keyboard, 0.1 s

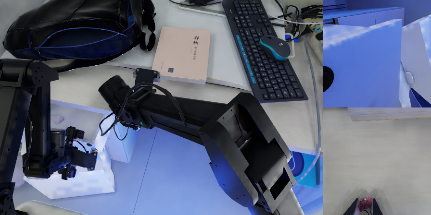R -39 607 427, 15 73 67, 98 -1 -21, 16. L -292 821 384, 12 81 58, -20 59 -78, 88. Camera 935, 0 83 56, 100 0 0

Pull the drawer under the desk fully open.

R> a1 f4 w1 x16 L> a4 r4 s17 k2
